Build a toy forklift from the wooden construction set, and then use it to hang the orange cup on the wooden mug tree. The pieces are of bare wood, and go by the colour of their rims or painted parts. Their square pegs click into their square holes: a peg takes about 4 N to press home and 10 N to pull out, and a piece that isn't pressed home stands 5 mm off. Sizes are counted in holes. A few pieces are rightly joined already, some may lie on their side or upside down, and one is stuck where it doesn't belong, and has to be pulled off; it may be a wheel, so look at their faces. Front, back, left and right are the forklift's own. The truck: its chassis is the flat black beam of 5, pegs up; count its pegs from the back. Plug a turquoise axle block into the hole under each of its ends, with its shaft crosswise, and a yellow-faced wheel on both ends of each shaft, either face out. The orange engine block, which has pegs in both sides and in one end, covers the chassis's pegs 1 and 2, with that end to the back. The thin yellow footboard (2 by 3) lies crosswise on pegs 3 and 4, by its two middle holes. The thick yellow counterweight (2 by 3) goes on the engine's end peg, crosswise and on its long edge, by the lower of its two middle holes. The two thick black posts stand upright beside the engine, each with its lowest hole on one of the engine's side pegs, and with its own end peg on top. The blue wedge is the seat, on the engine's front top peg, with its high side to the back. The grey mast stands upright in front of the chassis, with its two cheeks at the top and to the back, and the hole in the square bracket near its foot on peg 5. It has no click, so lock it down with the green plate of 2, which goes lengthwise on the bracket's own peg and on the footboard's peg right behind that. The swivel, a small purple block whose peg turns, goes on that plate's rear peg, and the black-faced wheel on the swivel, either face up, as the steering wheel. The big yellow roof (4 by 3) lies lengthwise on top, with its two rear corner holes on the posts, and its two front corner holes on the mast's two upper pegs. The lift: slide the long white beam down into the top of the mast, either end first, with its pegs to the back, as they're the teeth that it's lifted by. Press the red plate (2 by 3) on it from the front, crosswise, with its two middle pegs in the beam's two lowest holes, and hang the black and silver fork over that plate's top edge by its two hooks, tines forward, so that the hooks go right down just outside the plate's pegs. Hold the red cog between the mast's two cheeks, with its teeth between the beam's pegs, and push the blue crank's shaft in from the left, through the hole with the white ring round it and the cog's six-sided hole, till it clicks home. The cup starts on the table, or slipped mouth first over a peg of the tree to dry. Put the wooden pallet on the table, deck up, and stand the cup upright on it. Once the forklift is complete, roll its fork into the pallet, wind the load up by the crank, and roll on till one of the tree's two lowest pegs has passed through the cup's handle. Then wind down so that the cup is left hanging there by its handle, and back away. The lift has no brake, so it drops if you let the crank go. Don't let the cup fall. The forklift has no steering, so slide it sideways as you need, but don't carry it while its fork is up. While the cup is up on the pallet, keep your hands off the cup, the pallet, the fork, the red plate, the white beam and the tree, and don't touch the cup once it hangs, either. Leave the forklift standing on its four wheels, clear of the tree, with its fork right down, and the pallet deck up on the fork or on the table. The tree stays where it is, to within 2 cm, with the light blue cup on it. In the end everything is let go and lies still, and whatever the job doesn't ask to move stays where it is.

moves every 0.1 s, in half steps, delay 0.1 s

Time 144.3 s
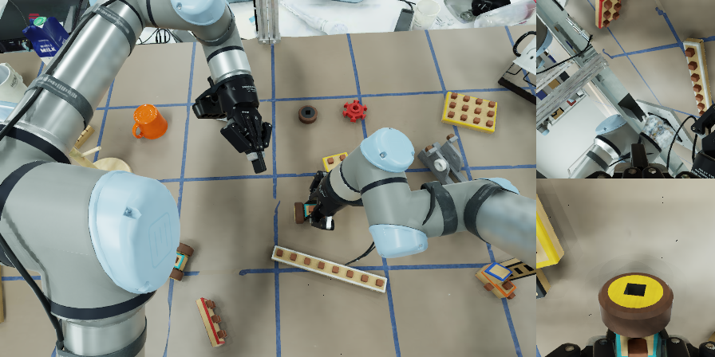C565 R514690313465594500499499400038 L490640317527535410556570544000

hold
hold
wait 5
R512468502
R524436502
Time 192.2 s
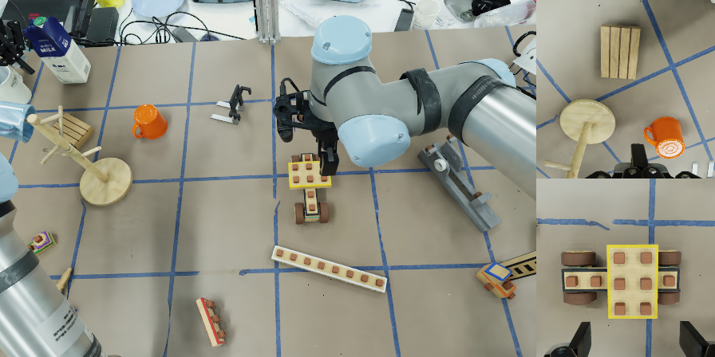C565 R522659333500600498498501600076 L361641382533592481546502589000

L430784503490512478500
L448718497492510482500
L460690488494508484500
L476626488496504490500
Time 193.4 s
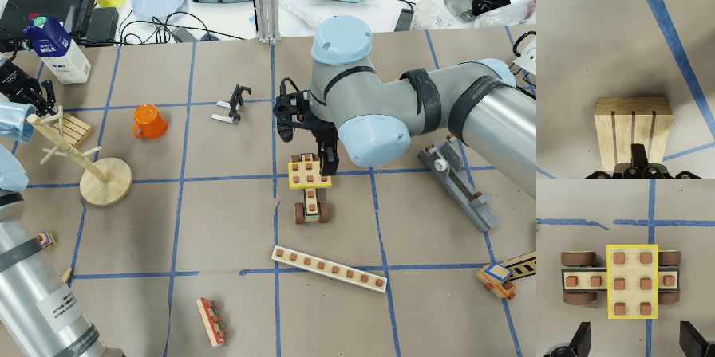C565 R522659333500600499498501600076 L350685382543586474551500586000

hold
hold
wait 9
L498498502500502500540
L500498502500502500540
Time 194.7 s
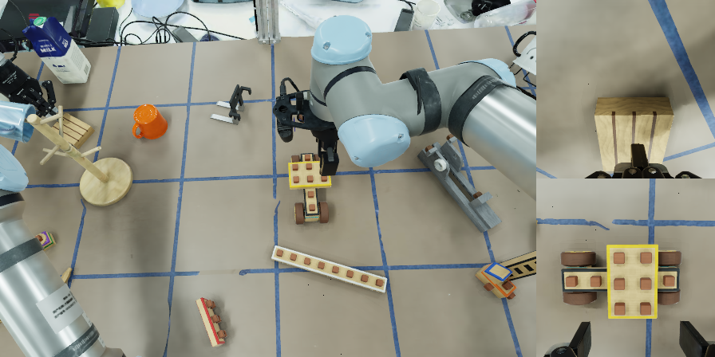C565 R522659333500600499498501600076 L350685382543586474551500586000

L500498500500500500540
L500502500500500500540
L502506498500500500540
L502506498500500500540
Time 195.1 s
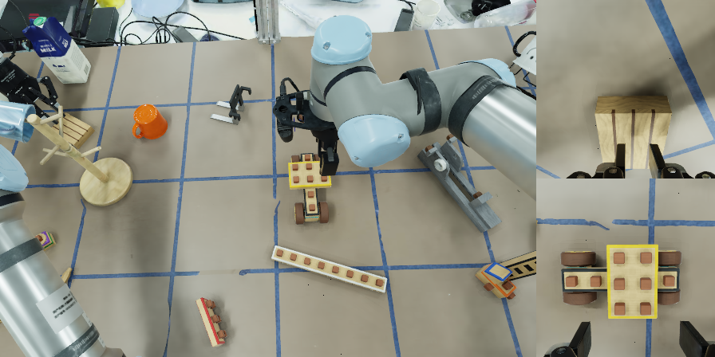C565 R522659333500600499498501600076 L350684382543586474551500586032

L502506498500500500540
L502502500500500500540
L500500500500500500540
L500496500500500500532
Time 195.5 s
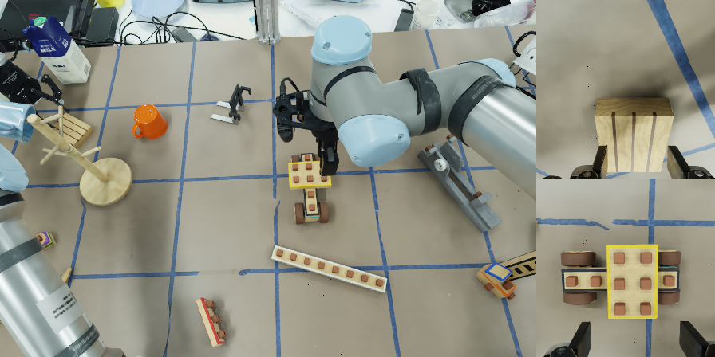C565 R522659333500600499498501600076 L350686382543586474551500586062

L500496500500500500516
L500496500500500500506
L500496500500500500505
hold
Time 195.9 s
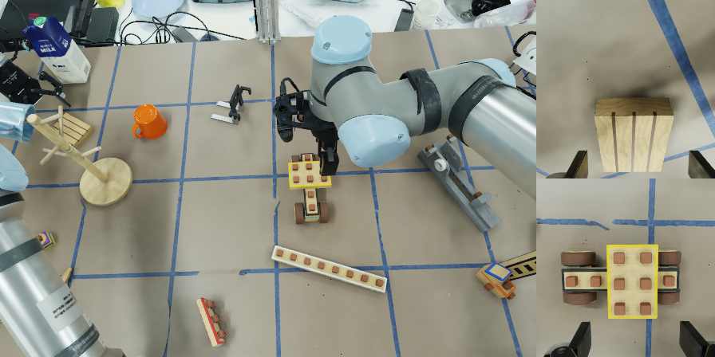C565 R522659333500600499498501600076 L350686382543586474551500586085

L498496502
hold
hold
hold
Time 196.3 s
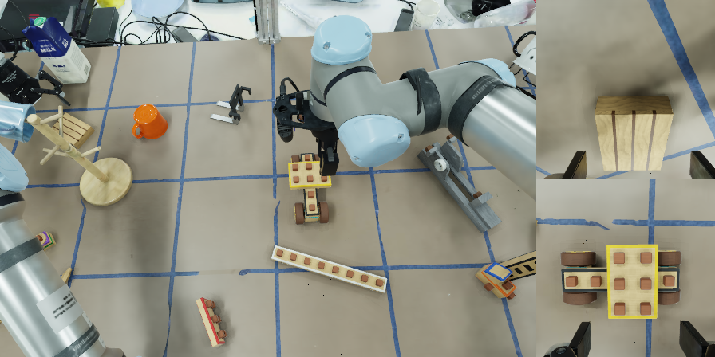C565 R522659333500600499498501600076 L350685382543586474551500586086

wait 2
L500504498
L504512496
L506518492
L510524490
L512522488
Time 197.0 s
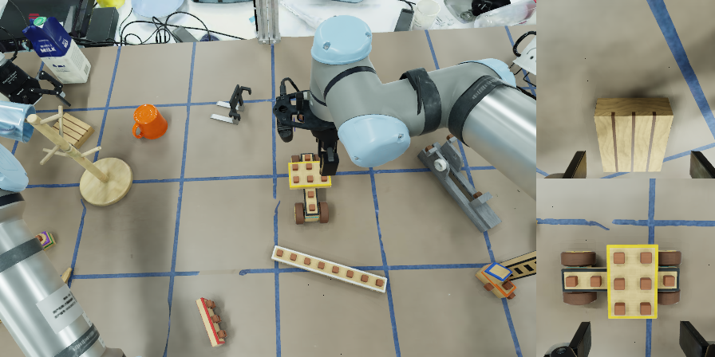C565 R522659333500600499498501600076 L350686382543586474551500586086

L512520490
L512518490
L510516492
L510516494
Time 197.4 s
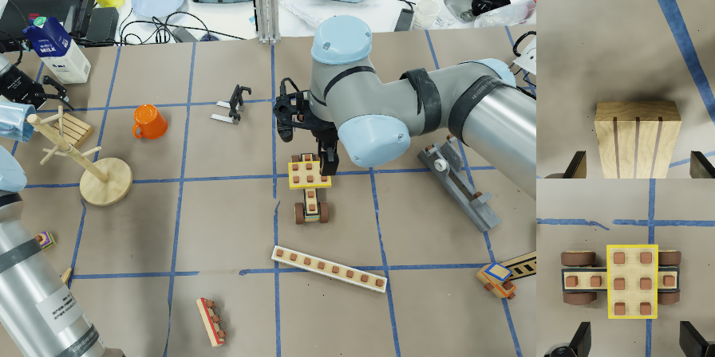C565 R522659333500600499498501600076 L352689381543586474551500586086

L510514494
L510514496
L510512496
L508510496
